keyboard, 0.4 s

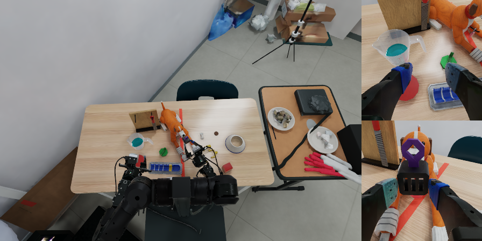R 24 1165 452, -51 2 86, 86 -1 51, 36. L -227 1073 341, 17 47 87, 98 -1 -19, 39. Camera 1276, -1 89 46, 100 1 0

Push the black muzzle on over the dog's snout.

R> a3 r2 w8 l1 x36
